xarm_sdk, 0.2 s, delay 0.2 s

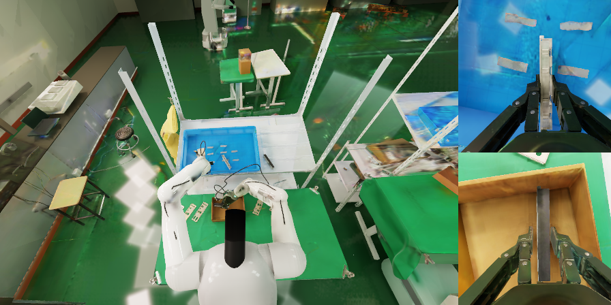R 465 54 23, 11 42 -90, 98 -20 3, 25. L 670 141 291, 58 4 -81, 13 -99 5, 15. Camera -98 9 1373, 62 -3 -78, -9 -99 -3
right.set_servo_cartesian([464.9, 54.4, 22.9, 178.2, -25.5, 79.4])
right.set_gripper_position(227)
left.set_servo_cartesian([670.1, 140.8, 291.1, 176.7, -35.4, 9.2])
left.set_gripper_position(134)

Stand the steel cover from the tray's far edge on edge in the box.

right.set_servo_cartesian([465.5, 51.0, 20.6, 178.3, -24.9, 79.3])
right.set_gripper_position(268)
left.set_servo_cartesian([670.2, 138.0, 291.2, 176.6, -35.4, 8.9])
left.set_gripper_position(0)
